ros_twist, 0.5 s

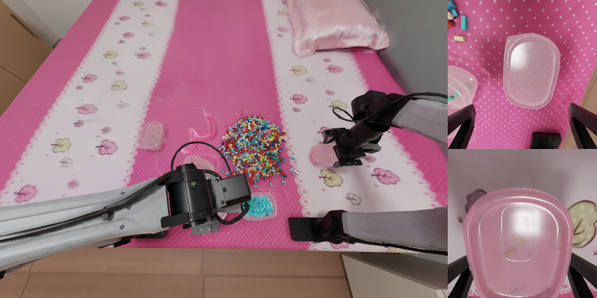R 255 -391 62, -5 -9 -99, -100 -6 5, 93. L 73 67 91, 1 1 -100, -99 -11 -1, 97. Camera 54 14 552, 40 1 -92, 1 -100 0

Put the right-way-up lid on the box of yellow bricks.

right_twist: {linear: {x: 0.000, y: 0.000, z: 0.000}, angular: {x: 0.00, y: -0.01, z: 0.00}}
right_gripper: {position: 0.088}
left_twist: {linear: {x: -0.001, y: 0.000, z: -0.029}, angular: {x: 0.01, y: 0.00, z: -0.11}}
left_gripper: {position: 0.098}
